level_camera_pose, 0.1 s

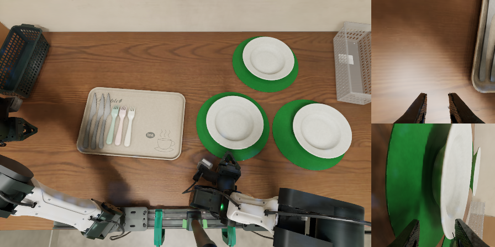R 147 737 134, 19 42 89, 17 -91 39, 32. L -490 663 204, 25 93 27, 97 -26 1, 22. Camera 785, 1 95 33, 100 -1 0
R537684283519542589517409539032 L377666301525593527597474501022

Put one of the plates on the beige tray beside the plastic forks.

R539687286521541589509409540032 L377666301524593527597474501021
